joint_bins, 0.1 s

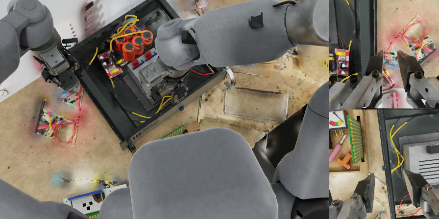R joints -108 -73 71 112 66 -26 -40, 352 -33 230, -3 6 -100, 90 44 0, 42. L joints 119 48 -75 -97 -22 -29 68, 426 225 226, -16 -8 -98, -43 90 0, 20. Camera 4 45 1293, 28 -5 -96, -19 -98 0

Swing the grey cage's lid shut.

done
